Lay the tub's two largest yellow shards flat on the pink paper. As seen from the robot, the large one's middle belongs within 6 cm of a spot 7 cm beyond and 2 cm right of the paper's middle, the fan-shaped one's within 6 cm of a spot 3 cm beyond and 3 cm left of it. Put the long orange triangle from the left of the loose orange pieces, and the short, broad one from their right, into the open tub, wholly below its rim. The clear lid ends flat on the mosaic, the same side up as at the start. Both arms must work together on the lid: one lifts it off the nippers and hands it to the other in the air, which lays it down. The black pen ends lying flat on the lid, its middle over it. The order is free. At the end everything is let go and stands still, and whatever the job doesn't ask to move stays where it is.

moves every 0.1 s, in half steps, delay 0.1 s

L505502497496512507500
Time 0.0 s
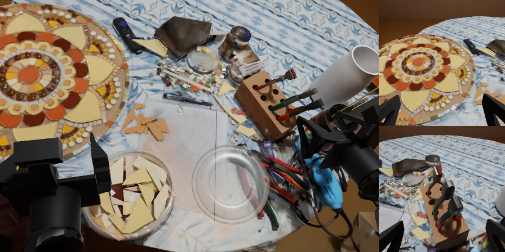C562 R586613317477538589597504524090e619599161 L471608292481535592598499521089e507600136

L504504491494524517500
L501504488492530525500
L497506485490532526500
L501506486490534524493
L501506486492532525493
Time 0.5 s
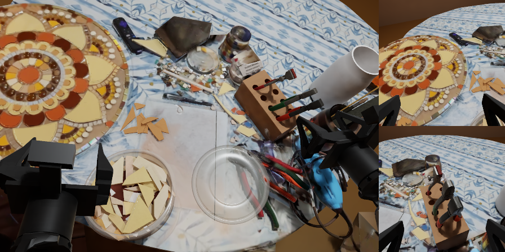C562 R586613317477538589597504524090e619599161 L475609290499538592599514495086e490597133

L501506486492532525493
L503508486490532524500
L503506488490534524500
L501504488492534525500
L500502490492534525494
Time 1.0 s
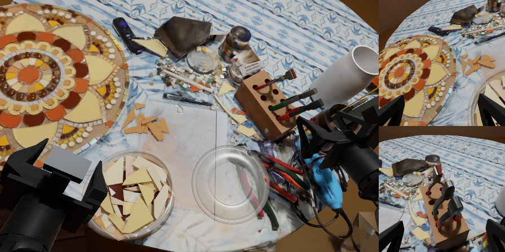C562 R586613317477538589597504524090e619599161 L477611287517546587589531466079e467590131

L500504490492532525494
L502502492492532525494
L499500494494532525500
L499500494494534525500
L499502494494534525500
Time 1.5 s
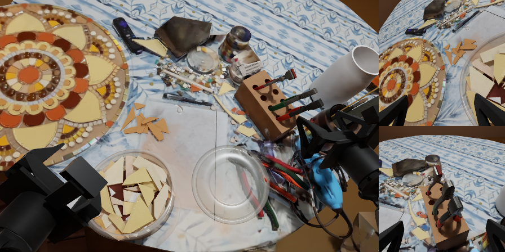C562 R586613317477538589597504524090e619599161 L480612284532557576568543440071e446580135

L499502494494534525494
L497500495492532525494
L497500495492532525494
L497498497494532525500
L497500497494534525495
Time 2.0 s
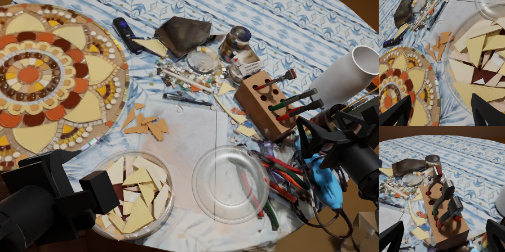C562 R586613317477538589597504524090e619599161 L483613281540569561538548421063e430571144

L497500497495532523500
L494498499496532524495
L496496499496532524500
L496496499494532525495
L495494503494532525500
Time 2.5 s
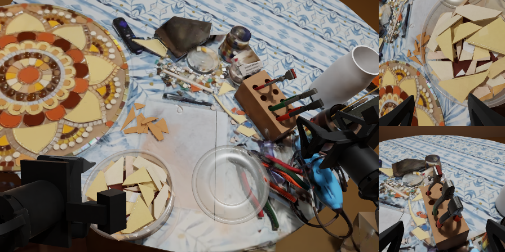C562 R586613317477538589597504524090e619599161 L485615277542580543503545411056e420564154

L495492505496532524500
L496492507497532522500
L497496503496532524495
L497496503496532524495
L497492505497532522494
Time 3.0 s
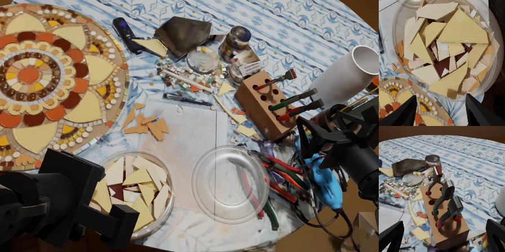C562 R586613317477538589597504524090e619599161 L486616274535590525468537413050e416563165

L501492506495532519500
L501494506495530521495
L505496505497530522500
L505494505497532520495
L505496503495532519500
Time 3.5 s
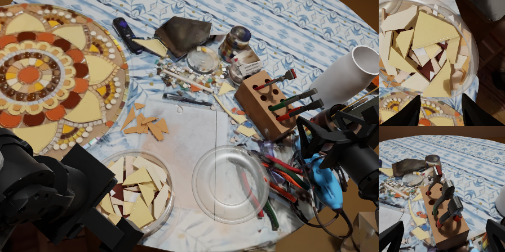C562 R586613317477538589597504524090e619599161 L487617272522597510438522425043e417565175

L505496503495532521500
L507496504497532522500
L507496504495530519495
L507496504496528518495e495492548
L504500507500516510500e487480538
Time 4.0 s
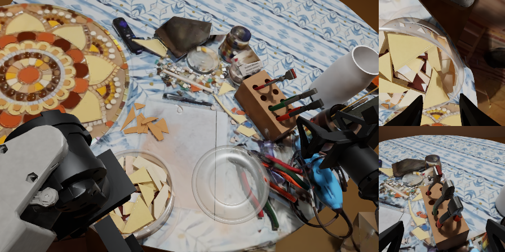C562 R586613317477538589597504524090e619599161 L490618269507600499417505444037e419568184

L495502513503506505500
L484504517
L488508509
L496512501e488482509
L498512501e487480511
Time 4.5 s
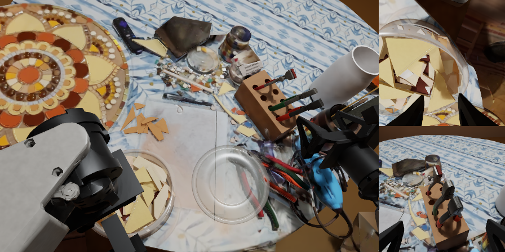C562 R586613317477538589597504524090e619599161 L491621269506600499415504447037e417566188

L488502509
L486492515
L494498507
L495500503
L496500501
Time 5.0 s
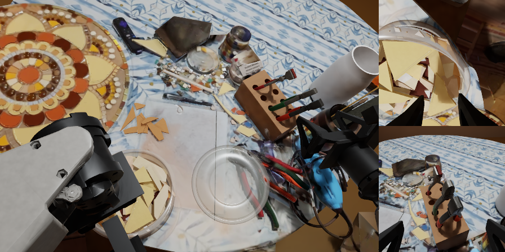C562 R586613317477538589597504524090e619599161 L489621271505600500416504447037e416565189

L495500503
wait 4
L500506502
L500512502
L499514504
L501514502500498500500
L504516501e496492509
L506516499e495490511
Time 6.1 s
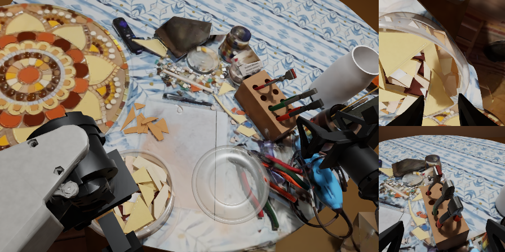C562 R586613317477538589597504524090e619599161 L489624271504600500417504445037e416564189

L501512502
L493500513
L500500500
L500500500
hold
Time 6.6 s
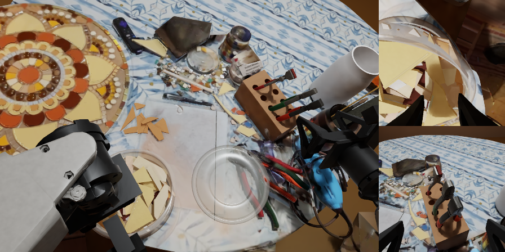C562 R586613317477538589597504524090e619599161 L489626271505600500417504445037e416564190

hold
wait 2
L500498500500500500475
L500498500500500500475
L500500500500500500487
hold
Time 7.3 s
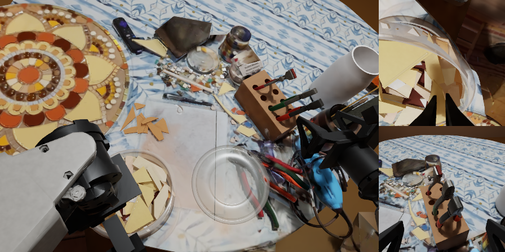C562 R586613317477538589597504524090e619599161 L489626271504600500417504445010e416564190

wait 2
L500490500
L500480500
L498456500
L498434501e478464515
L497452505e482470514
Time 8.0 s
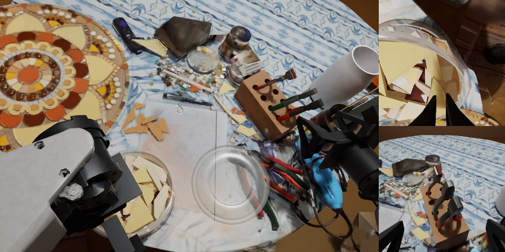C562 R586613317477538589597504524090e619599161 L490620271505600499417504445010e415562190

L492478508
L496498501
L501504494
hold
hold
